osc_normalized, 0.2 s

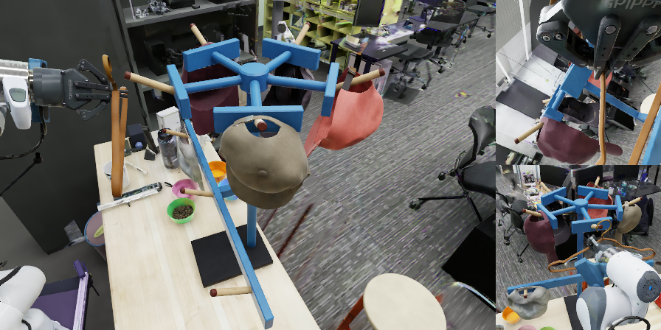R 475 93 707, 94 13 -32, -23 -46 -86, 6. Camera 552 -579 1039, 23 71 -67, 95 -31 0

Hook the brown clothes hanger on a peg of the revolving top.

[0.099, -0.005, -0.051, -0.003, -0.007, 0.013, 0.99]
